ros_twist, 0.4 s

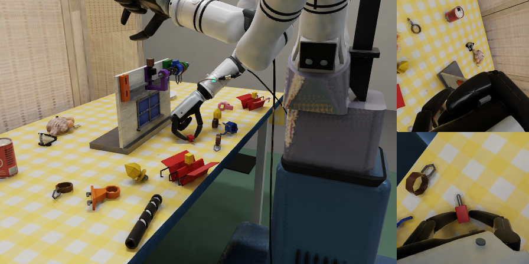R 338 13 10, -42 32 -85, 79 58 -17, 16, tips -7 80 132, -5 120 138, -14 89 85, -32 88 81, -51 93 79. L 364 265 338, 66 -14 -73, 66 -36 66, 33, tips 13 68 134, 15 123 141, 20 86 84, 37 87 77, 55 94 72. Camera -49 878 391, 36 -86 -35, -92 -39 0

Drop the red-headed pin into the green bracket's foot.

right_twist: {linear: {x: 0.000, y: -0.001, z: 0.091}, angular: {x: 0.00, y: 0.00, z: 0.00}}
right_gripper: {position: 0.000}
right_thumb: {thumb_x: 0.000, thumb_y: 0.000, thumb_z: 0.000}
right_index: {index_x: 0.000, index_y: 0.000, index_z: 0.000}
right_middle: {middle_x: 0.000, middle_y: 0.000, middle_z: 0.000}
right_ring: {ring_x: 0.000, ring_y: 0.000, ring_z: 0.000}
right_little: {little_x: 0.000, little_y: 0.000, little_z: 0.000}
left_twist: {linear: {x: 0.000, y: 0.000, z: 0.000}, angular: {x: 0.00, y: 0.00, z: 0.00}}
left_gripper: {position: 0.033}
left_thumb: {thumb_x: 0.000, thumb_y: 0.000, thumb_z: 0.000}
left_index: {index_x: 0.000, index_y: 0.000, index_z: 0.000}
left_middle: {middle_x: 0.000, middle_y: 0.000, middle_z: 0.000}
left_ring: {ring_x: 0.000, ring_y: 0.000, ring_z: 0.000}
left_little: {little_x: 0.000, little_y: 0.000, little_z: 0.000}
